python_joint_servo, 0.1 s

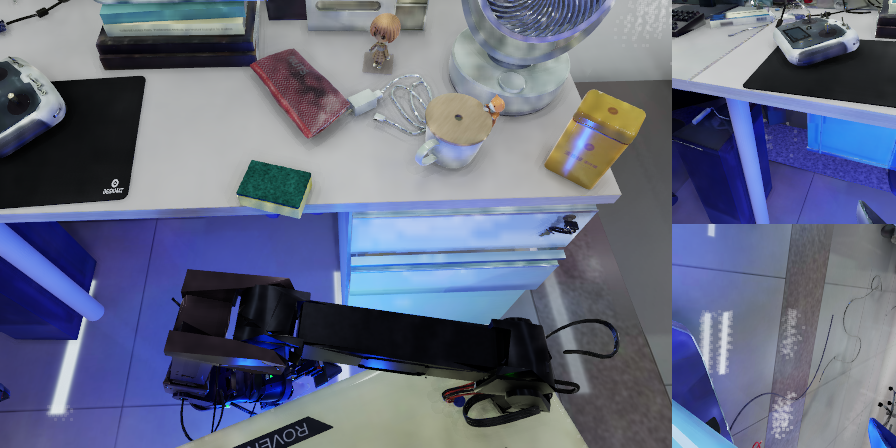R joints 63 173 102 -67 16 80, 140 -98 -229, -9 -76 -64, -8 -63 77, 87. L joints -3 0 0 -10 -7 3, 235 301 108, 98 5 -21, 4 -100 -6, 87. Camera -38 -58 597, 48 -19 -86, -37 -93 0
right.servo_j([1.102, 3.024, 1.775, -1.170, 0.280, 1.392])
right.gripper.move(0.087)
left.servo_j([-0.056, 0.000, -0.002, -0.168, -0.114, 0.053])
left.gripper.move(0.087)

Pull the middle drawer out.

right.servo_j([1.059, 2.728, 1.448, -0.989, 0.306, 1.267])
